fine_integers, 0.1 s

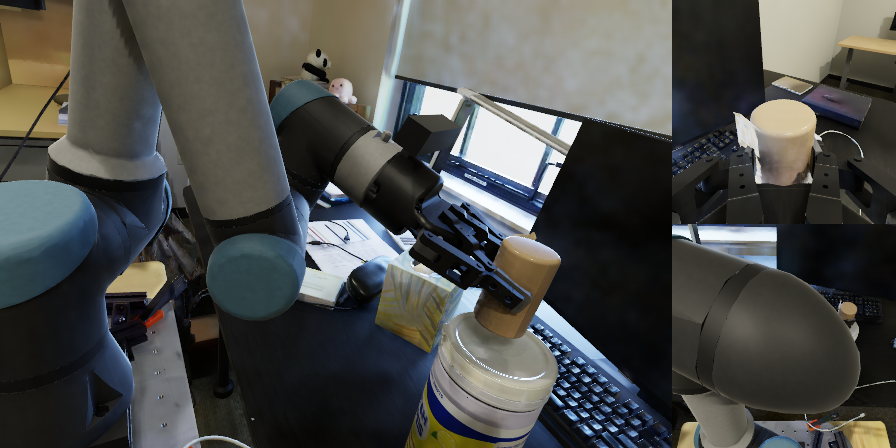R 390 -196 280, 44 -83 -35, -88 -48 3, 40. Camera 85 -367 448, 48 77 -41, 87 -46 14
39017,-19584,28022,18821,-10927,12859,3960

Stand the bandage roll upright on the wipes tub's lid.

39208,-20113,27416,18440,-11105,13131,6
